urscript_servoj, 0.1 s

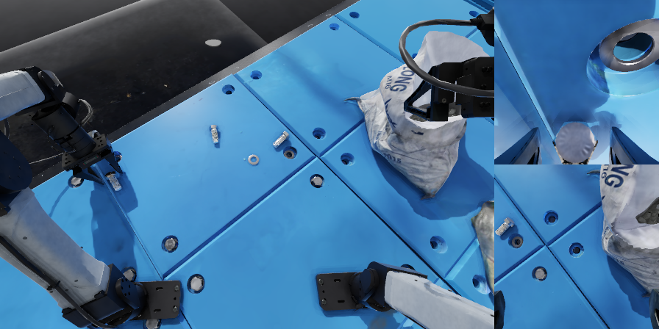R joints -14 77 97 -84 -7 -12, 272 -295 300, 46 2 -89, 0 -100 -2, 98. L joints 22 126 90 -80 5 -11, 287 352 18, -36 -23 -90, 56 -83 -1, 48. Camera 67 13 566, 40 -3 -92, -4 -100 2
servoj([-0.2409, 1.3382, 1.6951, -1.4632, -0.1223, -0.2009]) # right
rq_move(0) # right
servoj([0.3845, 2.1918, 1.5722, -1.3904, 0.0795, -0.1893]) # left
rq_move(132) # left

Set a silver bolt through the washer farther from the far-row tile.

servoj([0.3846, 2.1933, 1.5727, -1.3904, 0.0797, -0.1888]) # left
rq_move(138) # left
